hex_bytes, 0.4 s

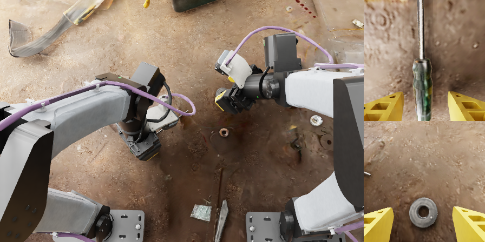R 73 642 334, -59 72 36, 52 1 85, 59. L -138 665 200, -5 100 -6, 62 -2 -78, 42. Camera 683, -6 93 36, 100 6 0

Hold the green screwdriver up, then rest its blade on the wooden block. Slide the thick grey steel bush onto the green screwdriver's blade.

8048197FA7F381D7EE5F08047FC8008107F87FE8D9
